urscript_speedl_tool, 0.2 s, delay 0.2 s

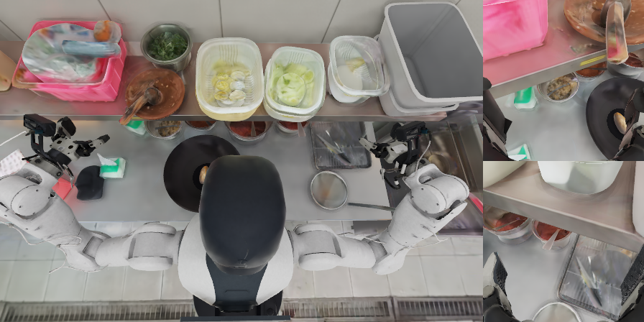R 446 646 320, -35 28 89, 93 -1 37, 120. L -461 621 314, 38 24 89, 92 -2 -38, 120. Camera 1114, 1 95 32, 100 -1 0

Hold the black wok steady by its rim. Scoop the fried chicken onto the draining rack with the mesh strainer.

speedl(in_tool([-0.112, -0.002, 0.037, -0.09, 0.07, -0.41]), a=5) # right
rq_move(112) # right
speedl(in_tool([-0.106, -0.002, -0.016, -0.03, -0.25, -0.14]), a=5) # left
rq_move(114) # left
